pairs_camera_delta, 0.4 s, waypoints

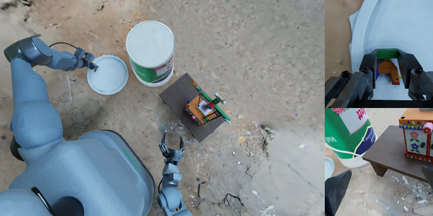R 56 146 881, 9 -82 57, 94 25 21, 90. L -491 -313 1242, 18 -13 97, 83 54 -8, 25. Camera 1205, 0 -14 -99

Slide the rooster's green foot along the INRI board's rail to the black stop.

R: position x=+4 y=-15 z=+10 rotation rx=+0.1 ry=+0.3 rz=-0.2 grip=-49 | L: position x=+30 y=+16 z=-33 rotation rx=+0.0 ry=+0.0 rz=-0.1 grip=-25
